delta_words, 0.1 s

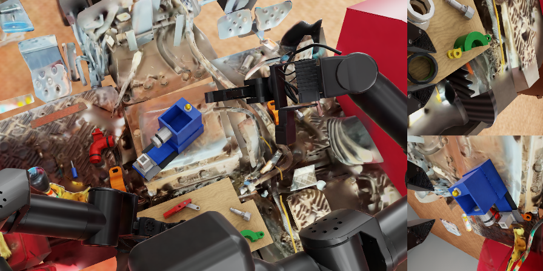R 27 837 515, -77 59 24, -62 -61 -48, 42. L 23 1081 179, 70 71 -10, -15 0 -99, 47. Camera 1167, 0 90 44, 100 0 0

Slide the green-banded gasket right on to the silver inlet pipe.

R right 0 close 1 L up 8 near 1 close 45
